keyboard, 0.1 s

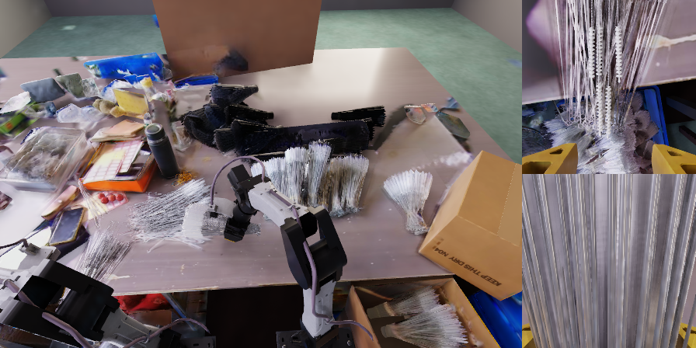R -95 762 443, -40 91 3, 15 3 99, 60. L -541 711 234, 5 94 34, 100 -2 -9, 40. Camera 854, 0 75 66, 100 0 0

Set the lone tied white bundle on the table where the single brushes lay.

R> a1 f17 s3 q2 l1 x41
